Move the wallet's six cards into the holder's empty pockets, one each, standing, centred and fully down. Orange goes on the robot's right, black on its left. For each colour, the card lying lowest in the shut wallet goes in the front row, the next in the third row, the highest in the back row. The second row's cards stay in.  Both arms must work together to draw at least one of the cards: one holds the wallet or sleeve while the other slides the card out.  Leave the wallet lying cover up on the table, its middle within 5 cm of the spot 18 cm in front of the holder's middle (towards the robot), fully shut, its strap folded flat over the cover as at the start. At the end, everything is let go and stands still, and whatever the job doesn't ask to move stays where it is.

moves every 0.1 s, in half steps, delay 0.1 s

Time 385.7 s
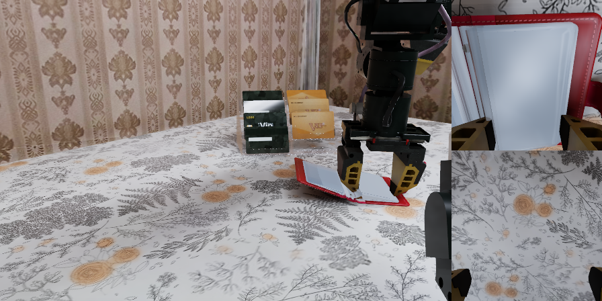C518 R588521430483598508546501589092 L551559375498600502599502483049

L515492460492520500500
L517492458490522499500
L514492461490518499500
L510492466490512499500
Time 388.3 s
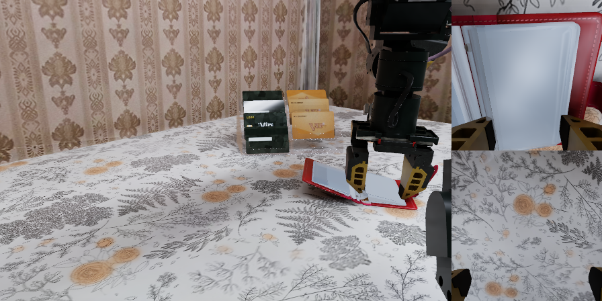C518 R588521430483598508546501589092 L553559373498600502596503473049

L503504497493504499500
L501504496493504499500
L501504496493504499500
L501504496493504499500
L500500497490504485500
L500494497485504469500
L501488496481504455500
L501482496481504450500
L500478497483504448500
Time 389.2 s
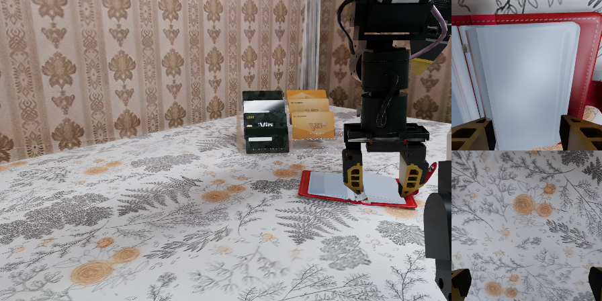C518 R588521430483598508546501589092 L553559373508600498596492472049

L500476497483504448500
L498476496483504448500
L497474497483502448500
L494474497484502447500
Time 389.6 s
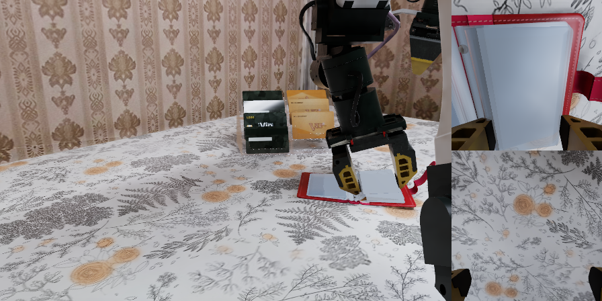C518 R588521430483598508546501589092 L552557373535593490589464473049

L493472499484502447500
L490472499485502448500
L489470500485502448500
L493472499490500464511
